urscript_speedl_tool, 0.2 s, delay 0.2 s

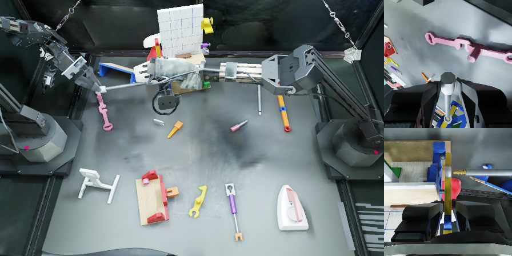R -106 668 653, -13 72 68, -98 0 -19, 10. L -311 720 616, 58 73 -35, -17 53 83, 19. Camera 810, -1 84 54, 100 1 0

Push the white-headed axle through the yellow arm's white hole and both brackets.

speedl(in_tool([0.000, -0.006, 0.001, -0.01, 0.00, -0.02]), a=5) # right
rq_move(255) # right
speedl(in_tool([0.000, 0.000, 0.000, 0.00, 0.00, 0.00]), a=5) # left
rq_move(255) # left
